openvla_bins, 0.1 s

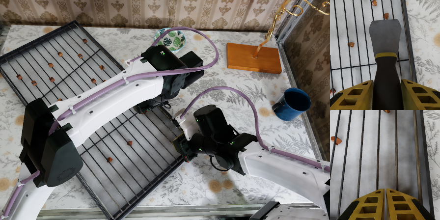R 38 96 727, -57 6 82, 70 -49 52, 0. L -61 -31 677, -35 10 93, 80 -48 35, 30. Camera 727, 7 -47 -88

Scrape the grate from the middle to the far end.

128 128 128 128 128 128 0 122 121 133 127 128 128 0
